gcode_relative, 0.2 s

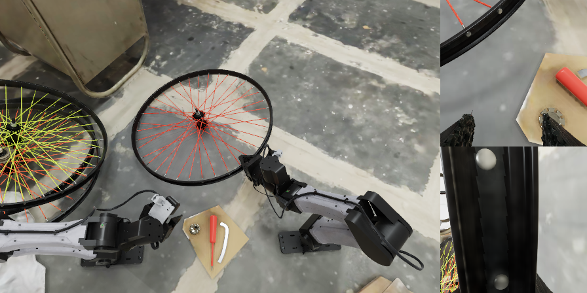R 272 -128 101, 76 48 -44, -31 -31 -90, 25. L 92 111 124, 54 -53 -65, -71 -70 -2, 51. Camera -158 -33 959, 50 -2 -87, -6 -100 -2

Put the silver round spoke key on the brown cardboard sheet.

T1 G91 G1 X-2.7 Y-0.7 Z-6.6 A-1.4 B-0.3 C0.2 S21.0
T2 G91 G1 X5.7 Y13.9 Z8.7 A0.6 B0.7 C1.6 S58.2
